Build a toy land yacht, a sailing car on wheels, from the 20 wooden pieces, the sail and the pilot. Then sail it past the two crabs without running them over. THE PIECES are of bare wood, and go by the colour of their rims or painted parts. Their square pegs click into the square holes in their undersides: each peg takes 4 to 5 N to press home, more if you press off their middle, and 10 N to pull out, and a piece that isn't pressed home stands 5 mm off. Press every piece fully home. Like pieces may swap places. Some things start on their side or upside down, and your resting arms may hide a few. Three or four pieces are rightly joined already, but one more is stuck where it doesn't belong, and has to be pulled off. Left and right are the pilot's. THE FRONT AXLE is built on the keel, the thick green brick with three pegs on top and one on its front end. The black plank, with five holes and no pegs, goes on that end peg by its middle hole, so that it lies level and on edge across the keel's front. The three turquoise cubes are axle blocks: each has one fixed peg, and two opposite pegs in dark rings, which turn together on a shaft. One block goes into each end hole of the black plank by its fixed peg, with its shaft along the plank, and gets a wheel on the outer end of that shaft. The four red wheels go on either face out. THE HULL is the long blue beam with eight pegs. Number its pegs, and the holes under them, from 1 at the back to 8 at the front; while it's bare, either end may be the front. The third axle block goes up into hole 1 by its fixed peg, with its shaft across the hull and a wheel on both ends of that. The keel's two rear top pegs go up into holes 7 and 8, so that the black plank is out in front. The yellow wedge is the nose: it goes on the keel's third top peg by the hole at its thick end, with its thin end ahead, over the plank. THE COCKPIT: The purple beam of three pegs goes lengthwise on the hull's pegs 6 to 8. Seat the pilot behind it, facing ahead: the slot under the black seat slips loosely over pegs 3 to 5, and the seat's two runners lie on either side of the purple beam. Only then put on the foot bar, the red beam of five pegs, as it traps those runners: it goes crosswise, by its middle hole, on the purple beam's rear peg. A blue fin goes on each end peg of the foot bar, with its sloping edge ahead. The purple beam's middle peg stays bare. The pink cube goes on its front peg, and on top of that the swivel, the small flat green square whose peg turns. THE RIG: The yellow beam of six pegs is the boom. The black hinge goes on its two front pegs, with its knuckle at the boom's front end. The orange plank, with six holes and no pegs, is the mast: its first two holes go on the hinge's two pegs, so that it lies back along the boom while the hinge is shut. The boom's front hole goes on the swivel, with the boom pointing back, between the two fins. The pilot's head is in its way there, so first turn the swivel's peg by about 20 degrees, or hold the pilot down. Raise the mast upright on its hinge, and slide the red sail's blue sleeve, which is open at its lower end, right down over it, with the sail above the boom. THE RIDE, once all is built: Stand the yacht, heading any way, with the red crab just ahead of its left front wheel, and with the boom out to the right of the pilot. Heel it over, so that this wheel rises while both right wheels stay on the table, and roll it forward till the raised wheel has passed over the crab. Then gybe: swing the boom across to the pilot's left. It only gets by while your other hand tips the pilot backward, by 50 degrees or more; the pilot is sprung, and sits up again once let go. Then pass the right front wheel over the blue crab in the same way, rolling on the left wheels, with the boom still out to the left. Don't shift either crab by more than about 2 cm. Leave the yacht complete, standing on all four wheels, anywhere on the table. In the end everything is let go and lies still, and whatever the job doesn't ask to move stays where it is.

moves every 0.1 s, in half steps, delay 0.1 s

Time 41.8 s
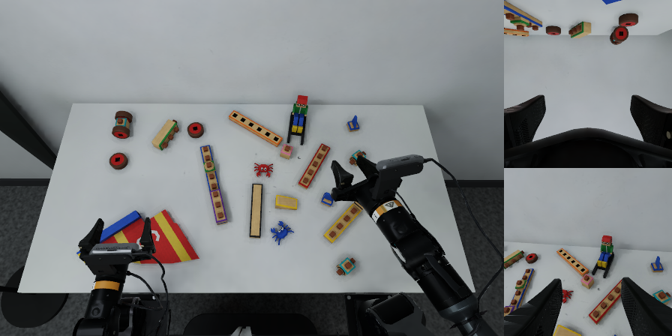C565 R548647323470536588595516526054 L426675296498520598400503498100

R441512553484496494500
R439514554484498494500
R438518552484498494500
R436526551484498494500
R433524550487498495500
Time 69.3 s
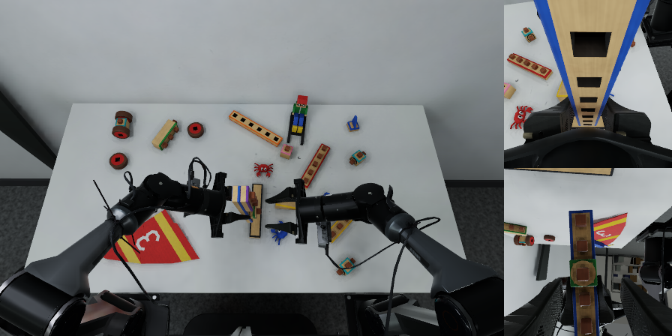C565 R513678305415552507496507400053 L496676304577563506500510400031

R475504518507500501500 L502500486492504497490
R478504514 L502500486492504497490
R481504515504504500500 L502500486492502497490
R481506517504504500500 L502500486494504496490
R481506517506504499500 L502500486494504496490
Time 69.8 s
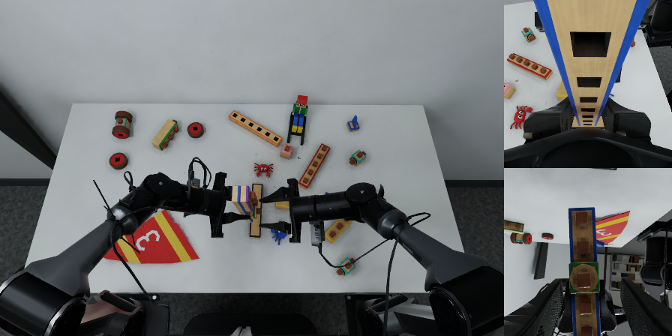C565 R509679306414550506497507400053 L496676304577563506500510400031

R483506516506504499500 L502500486494504496490
R485504516506504499500 L502500486492504497490
R487504515 L502500486492504497490
R490504516 L502500486492502497490
R490502516 L502500486494504496490
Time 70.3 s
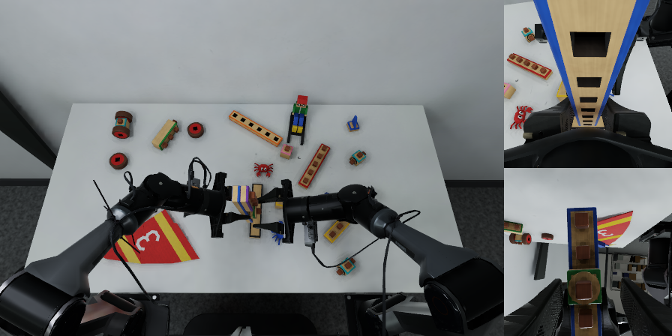C565 R506681306414550507496508400053 L496676304577563506500509400031

R493500514 L502500486494504496490
R496498515 L502500486494504496490
R500496513 L502500486492504497490
R500498513 L502500486492504497490
R500496513 L502500486492502497490
R500496513 L502500486494504496490
R500496513504502498464 L502500486494504496490
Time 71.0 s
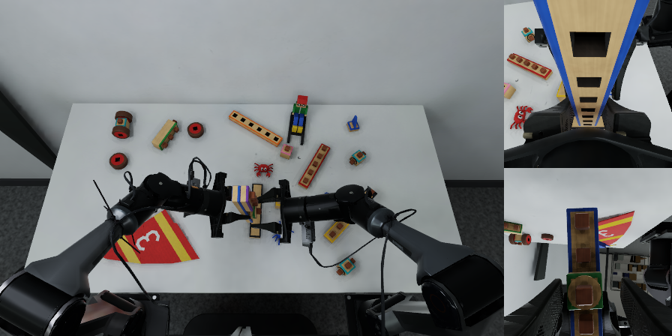C565 R504682306414550507496508400053 L496676304577563506500509400031

R500498513504502498464 L502500486494504496490
R501498511504502498479 L501500488494502496490
R502498508504500498487 L502500490494502496490
R502498508504500498488 L502500490494502496490
R502498508504500498487 L502500490494502496490
R501498506 L502500490494502496490
R501498506 L502500490494502496490
R501498506 L502500490494502496490
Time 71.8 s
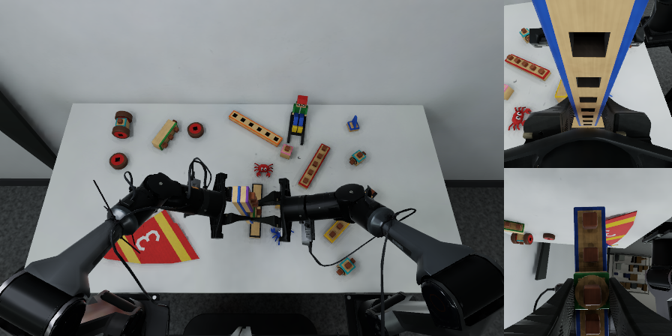C565 R504681307414550508496508400030 L496676303577563505499509400031

R502498508 L500502491
R502498508 L500500491
R501498506 L502500490
R501500506 L502502490
R501500506 L502502490
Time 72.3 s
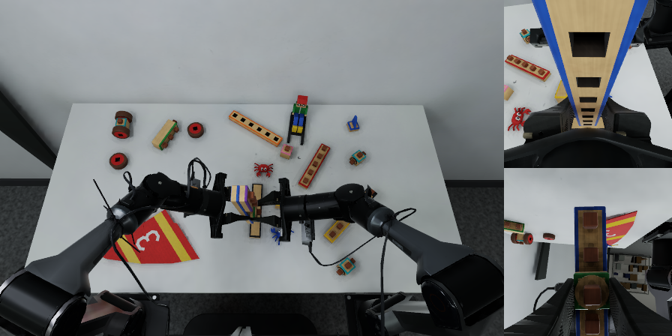C565 R504681307414550508496508400030 L496676304578562504499508400031

R501500506 L502502490
R501498506 L502500490
R501498506 L502500490
R501500506 L502500490
R501500506 L500500491
R501498506 L500500491
R501498506 L501500493
R501498506 L502500490
R501498506 L502500490
R501498506 L501500493
R501500506 L501502493
R502500505 L501502493
R502500504 L501500493
L501502493
L501502493
L501502493
L501502493
R509504505501502497490 L492508497499500503490
R516506506 L482516504501498506490
R520508506500504496490 L474522505502498508490
R526510510500504496490 L468528506501498511490
R526510510500506496490 L468528506501496513490
